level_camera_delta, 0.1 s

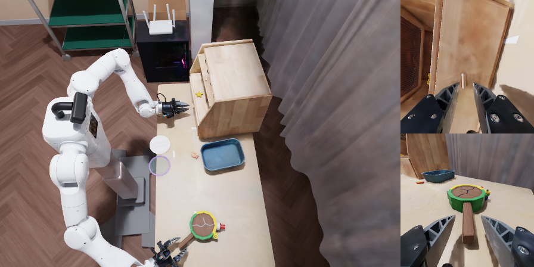R -81 1379 97, 70 38 60, 65 0 -76, 51. L -72 1347 885, 98 17 12, -14 97 -21, 25. Camera 1431, 1 89 46, 100 -1 0

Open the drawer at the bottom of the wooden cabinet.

R500500500500500500499 L508499501500500500499
